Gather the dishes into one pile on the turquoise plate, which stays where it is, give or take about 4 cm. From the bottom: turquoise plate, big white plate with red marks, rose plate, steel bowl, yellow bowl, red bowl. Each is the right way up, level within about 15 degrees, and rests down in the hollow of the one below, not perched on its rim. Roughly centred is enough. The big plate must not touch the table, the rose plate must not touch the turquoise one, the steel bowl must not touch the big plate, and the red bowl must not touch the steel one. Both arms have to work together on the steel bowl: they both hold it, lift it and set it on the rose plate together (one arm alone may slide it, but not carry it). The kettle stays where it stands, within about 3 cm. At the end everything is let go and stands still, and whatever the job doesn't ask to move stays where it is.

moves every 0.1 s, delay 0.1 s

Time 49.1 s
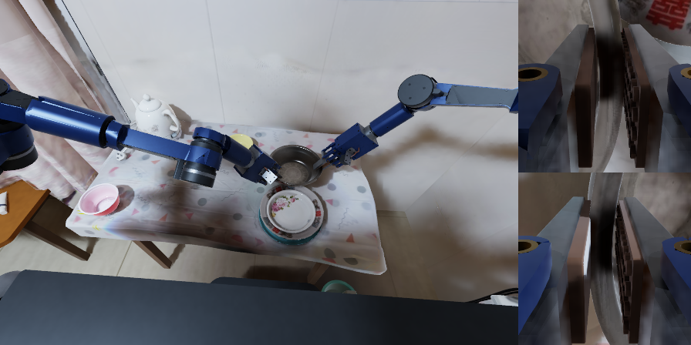C552 R547645369443582504418442505008 L515645360546582534434557451009 E504551

R499500487 L498500487
R499500487 L498500487
R499499487 L499500486
R499499487 L498500486
R499500488 L498500487
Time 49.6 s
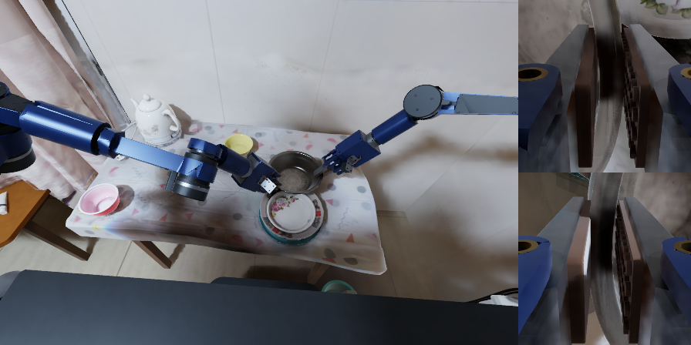C552 R546644362443582504418442505008 L514645352546582534434557451009 E504551

R499500488 L499500488
R499500486 L499500487
R499500486 L498500486
R499500488 L498500487
R499500488 L499500488
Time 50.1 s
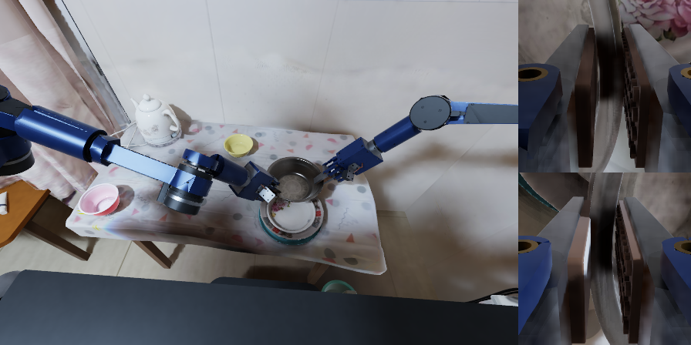C552 R546644355443582504418442505008 L513645345546582534434557451009 E504551

R499500487 L499500488
R499500487 L498500487
R499500487 L498501487
R499501487 L498501487
R499501487 L499500487
